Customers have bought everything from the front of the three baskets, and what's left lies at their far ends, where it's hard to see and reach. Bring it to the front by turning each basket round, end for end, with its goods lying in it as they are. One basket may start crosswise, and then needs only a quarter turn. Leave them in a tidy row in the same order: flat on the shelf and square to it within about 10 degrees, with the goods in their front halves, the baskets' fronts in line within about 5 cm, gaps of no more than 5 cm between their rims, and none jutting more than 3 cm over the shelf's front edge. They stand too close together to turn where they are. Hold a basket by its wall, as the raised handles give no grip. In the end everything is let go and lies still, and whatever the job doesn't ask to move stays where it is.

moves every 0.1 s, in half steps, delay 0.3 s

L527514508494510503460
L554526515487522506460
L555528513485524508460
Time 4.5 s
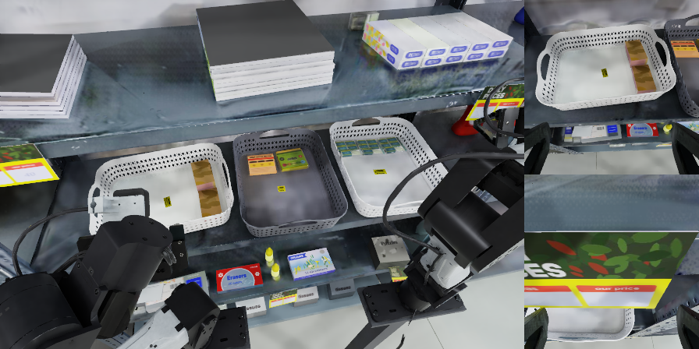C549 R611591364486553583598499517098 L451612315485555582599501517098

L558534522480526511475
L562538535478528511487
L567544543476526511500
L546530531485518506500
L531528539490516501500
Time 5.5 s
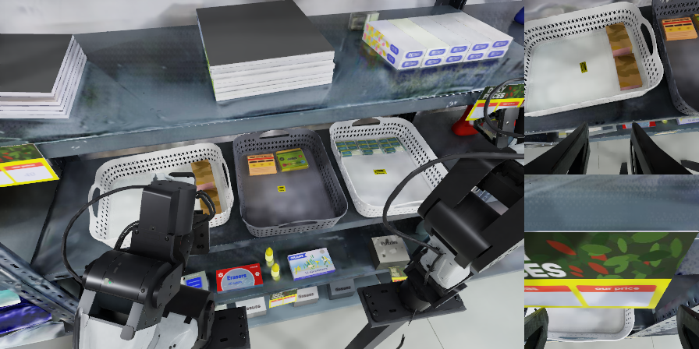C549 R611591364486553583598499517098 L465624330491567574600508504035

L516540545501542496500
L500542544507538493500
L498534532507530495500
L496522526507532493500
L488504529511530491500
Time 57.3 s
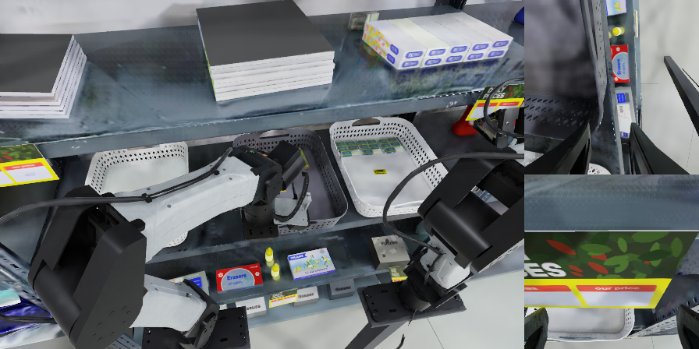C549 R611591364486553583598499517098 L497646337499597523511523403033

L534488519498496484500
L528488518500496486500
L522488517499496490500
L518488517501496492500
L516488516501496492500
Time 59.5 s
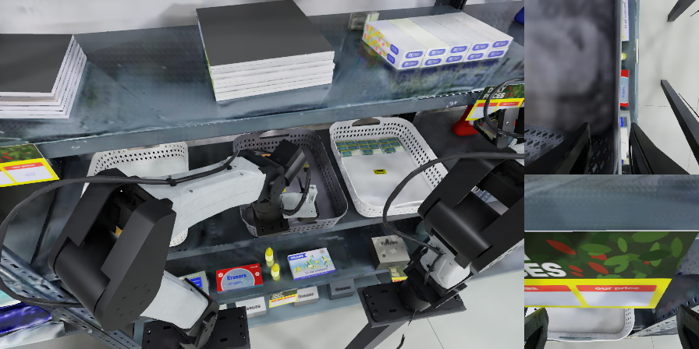C549 R611591364486553583598499517098 L505653343511596524518522404032

L486522482495504505495
L486520482495504505495
L486520482495504505495
L486520482495504505495
L490514486497504506495
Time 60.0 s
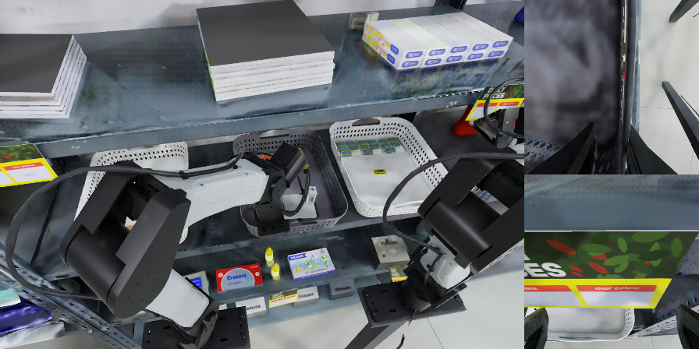C549 R611591364486553583598499517098 L506655344512596524517522404023

L493506493497504504495
L496502497500502502495
L496502497500502502495
L496502497500500502495
L498500500500500500495
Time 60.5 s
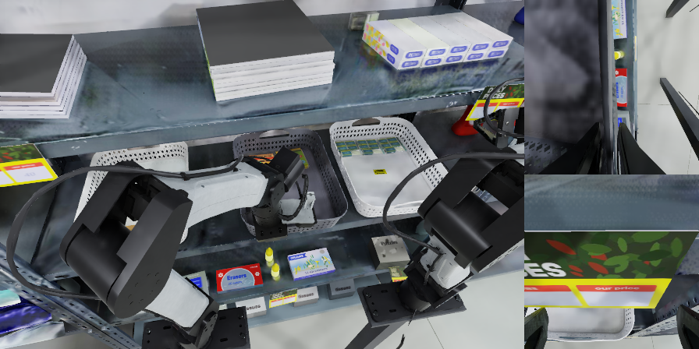C549 R611591364486553583598499517098 L504657342510597522516520403015

L498500500500500500495
L498500500500500500495
hold
hold
hold
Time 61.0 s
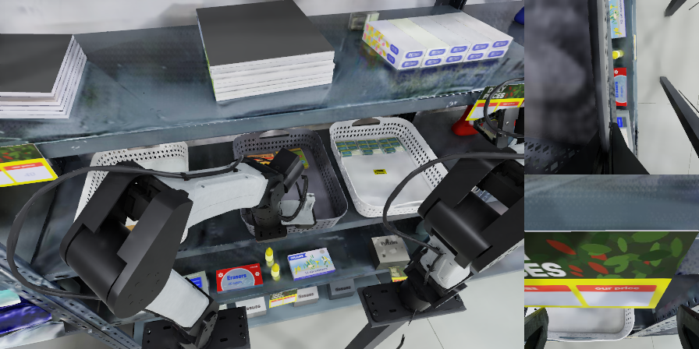C549 R611591364486553583598499517098 L504657342510597522514520403003

hold
L500500498500486500508
L503500496500474500500
L514492498503460496500
L526484500505450493500
L538480501505442491500
L548476504506436489500
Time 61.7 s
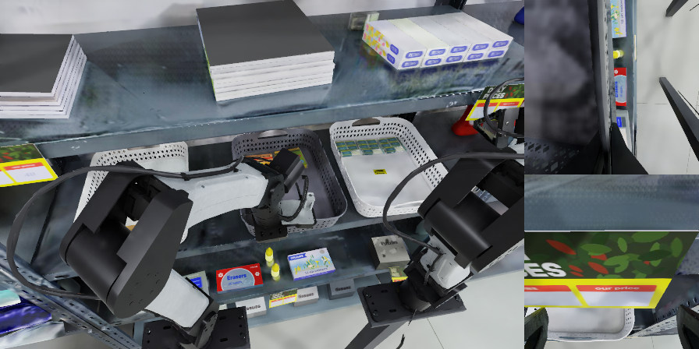C549 R611591364486553583598499517098 L504657342509597523520520404003

L555476510506434489500
L557480512507432491500
L558484516507434491500
L558486518509434491500
L560486522509434491500
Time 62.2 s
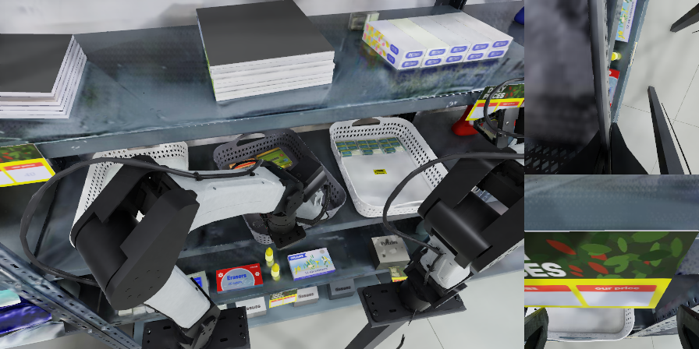C549 R611591364486553583598499517098 L511656339505597524545520413003

L562486523511434491500
L565488527511436491500
L565488529511436491500
L566488533513436492500
L568488535515438492500
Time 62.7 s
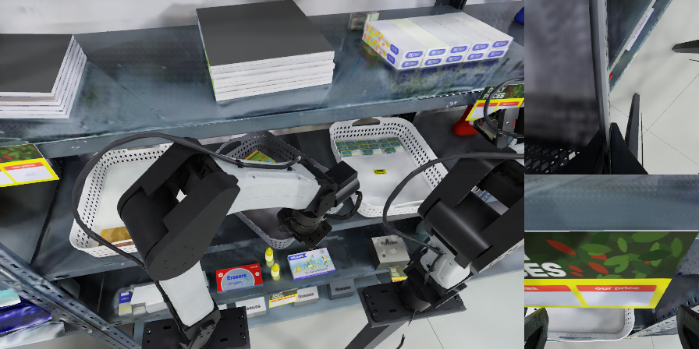C549 R611591364486553583598499517098 L523656340496597526574520435003

L568488537515440494500
L563488539515446494500
L548488533515458494500
L542490530515464496500
L541490526514470498500
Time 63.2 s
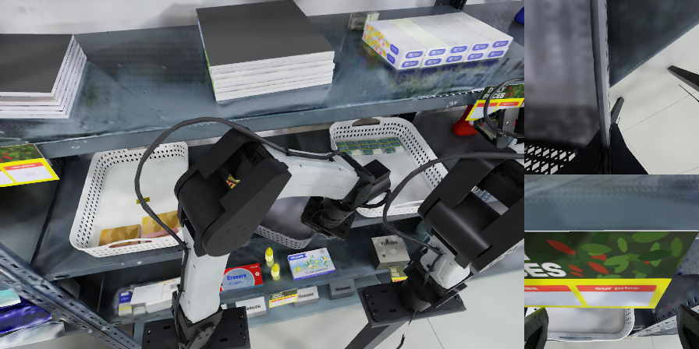C549 R611591364486553583598499517098 L533657344489596526590521461003

L543492526512472498500
L537492523512476498500
L530490520512482500500
L528492520512482500500
L528494520512482502500
